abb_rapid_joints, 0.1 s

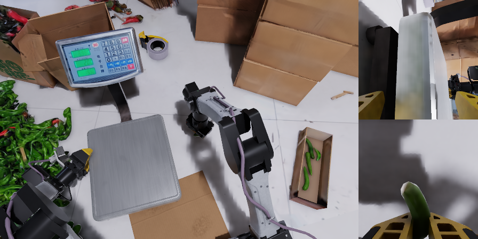R joints 6 136 99 -56 0 65, 427 -138 56, -6 -1 -100, -86 -52 5, 12. L joints 34 141 77 -2 76 -12, 448 295 82, 62 -75 -23, -2 -31 95, 68. Camera 97 23 896, 44 -11 -89, -28 -96 -2
T_ROB_R: MoveAbsJ [6.2,136.4,99.1,-56.1,0.4,65.3], vmax, fine, tool0;
T_ROB_R: g_MoveTo 11.8;
T_ROB_L: MoveAbsJ [34.1,141.0,76.8,-2.0,76.0,-12.1], vmax, fine, tool0;
T_ROB_L: g_MoveTo 68.3;

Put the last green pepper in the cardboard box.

T_ROB_R: MoveAbsJ [6.4,134.1,99.6,-56.9,0.5,65.4], vmax, fine, tool0;
T_ROB_R: g_MoveTo 8.0;
T_ROB_L: g_MoveTo 67.8;
